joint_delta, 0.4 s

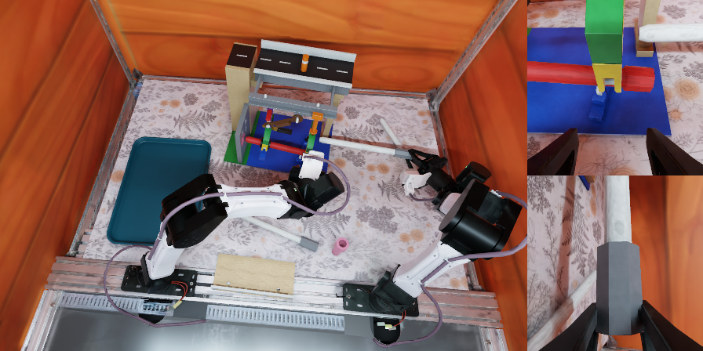R joints -33 107 43 38 -63 -107, 414 -403 109, 83 52 -20, 23 1 97, 28. L joints -64 117 80 -12 -47 -39, 335 -86 111, 85 -8 -52, -10 -99 -2, 49. Camera -135 19 940, 47 2 -88, 8 -100 2

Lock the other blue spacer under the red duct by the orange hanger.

R476529533443452476472 L500500500500500500501
